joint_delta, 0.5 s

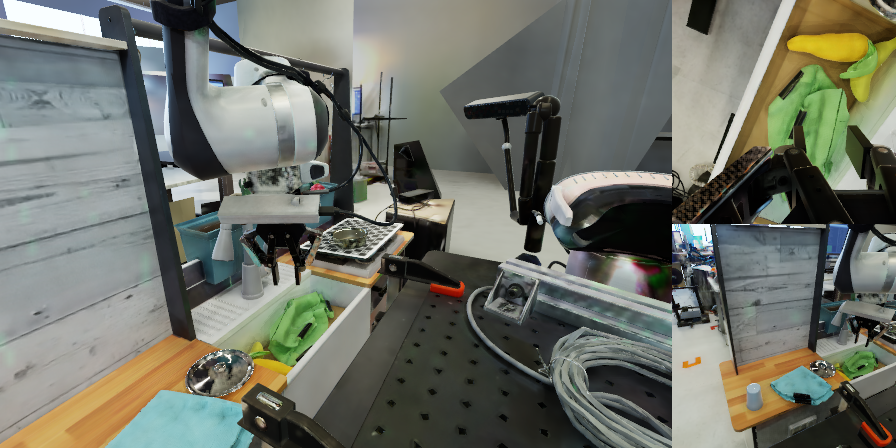R joints 18 52 -27 -114 42 159 23, 555 -147 101, 1 -11 -99, 89 46 -4, 32. Camera 220 266 373, 47 -83 -31, -87 -50 0

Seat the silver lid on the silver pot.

R564483523459520543552499
